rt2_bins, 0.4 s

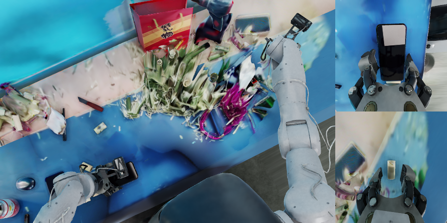R 489 -660 48, 26 -56 -79, -91 -42 0, 52. L 329 184 39, -2 -47 -88, -100 7 -1, 74. Camera 210 28 1276, 20 -10 -97, -46 -89 0

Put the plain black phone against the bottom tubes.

0 128 128 128 128 128 128 145 127 126 125 128 127 125 132
